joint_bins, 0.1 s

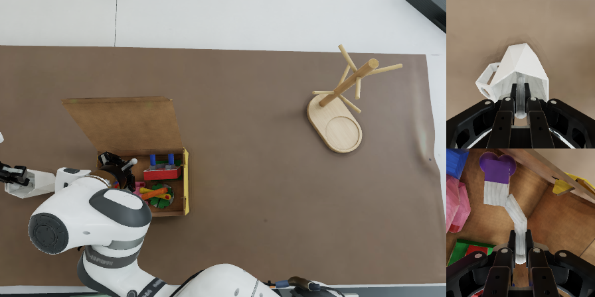R joints 51 58 12 -47 -31 116 -53, 515 271 65, 37 3 -93, 79 51 34, 12. L joints -17 4 28 -117 2 104 14, 464 544 102, -31 -1 -95, 1 -100 1, 13. Camera 462 0 751, 15 -2 -99, 1 -100 2

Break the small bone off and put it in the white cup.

128 128 128 127 128 129 128 1 128 128 128 127 128 129 128 0
